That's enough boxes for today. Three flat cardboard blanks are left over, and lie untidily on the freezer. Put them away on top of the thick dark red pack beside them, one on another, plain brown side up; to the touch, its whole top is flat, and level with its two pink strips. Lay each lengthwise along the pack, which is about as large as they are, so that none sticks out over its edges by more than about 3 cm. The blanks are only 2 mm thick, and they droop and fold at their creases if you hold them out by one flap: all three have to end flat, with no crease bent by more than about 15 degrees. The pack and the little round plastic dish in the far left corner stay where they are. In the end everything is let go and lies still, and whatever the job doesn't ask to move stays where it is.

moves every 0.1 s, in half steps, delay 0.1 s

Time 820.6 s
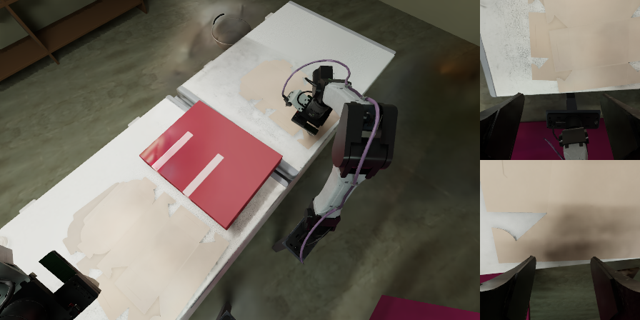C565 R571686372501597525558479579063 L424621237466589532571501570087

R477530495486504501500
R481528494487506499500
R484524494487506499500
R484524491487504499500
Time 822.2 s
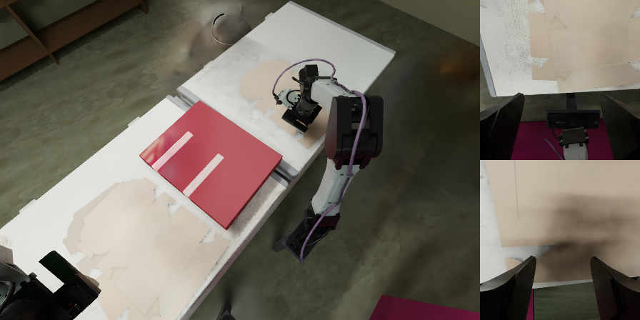C565 R565691374501598520559483579063 L424621237466589532571501570087

R500502494
hold
hold
hold
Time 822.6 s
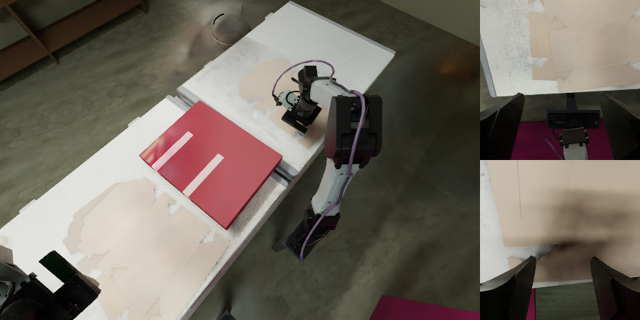C565 R565691374502598519559484579063 L424621237466589532571501570087

hold
R499506499
R499512499
R499512499
R499516499
R500520497
R500520497
R500518497
R500514500
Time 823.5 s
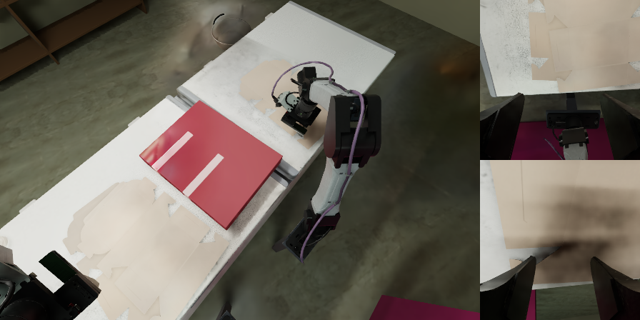C565 R565692373502598518559484579063 L424621237466589532571501570087

R500514500
R500514500
R500514500
R500514500
R500512500
R500512500
R500512500
R500512500
R500512500
R500512500
R506512497
R508512494
R514512491
R514512488
R518514486
R522514482
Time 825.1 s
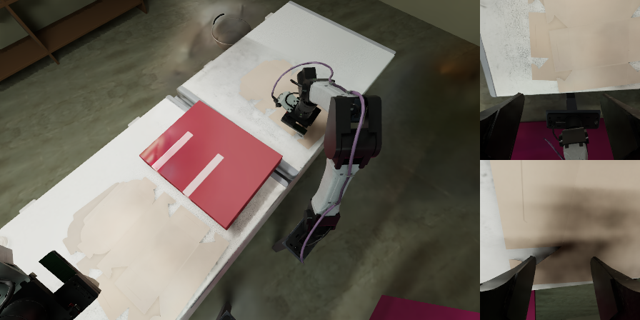C565 R565692373502598520559483579063 L424621237466589532571501570087

R527514479
R531514475
R537514471
R538516467494496500500
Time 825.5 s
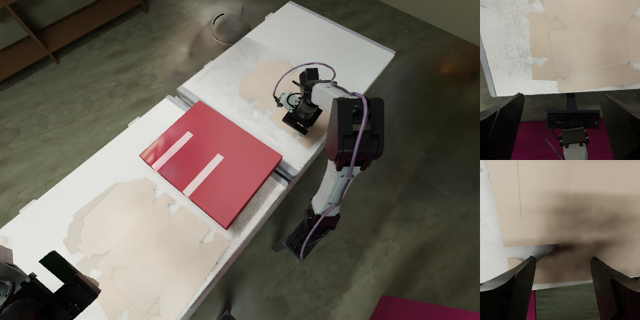C565 R566691373501598522560482578063 L424621237466589532571501570087

R538516464493496499500
R539516460492496500500
R539516460490496499500
R538516459490496499500
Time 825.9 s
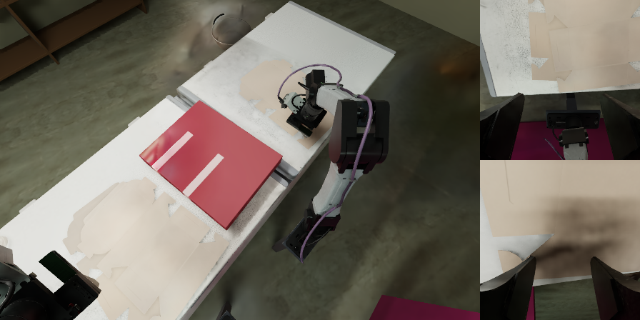C565 R570691371501597524560480577063 L424621237466589532571501570087

R536516457490496499500
R532518459490496499500
R529518459489496500500
R527518459489496500500
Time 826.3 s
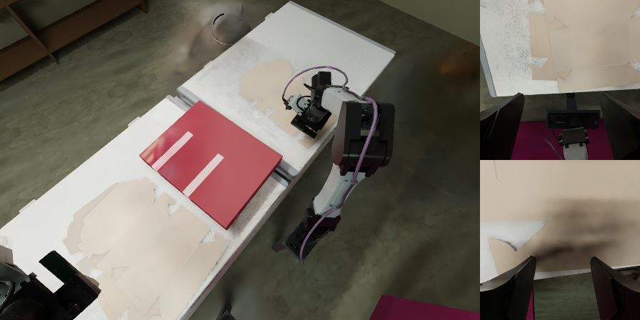C565 R574691370502597524560480577063 L424621237466589532571501570087

R528516458489496500500
R529516456489496500500
R524518459489496500500
R517516464489496500500
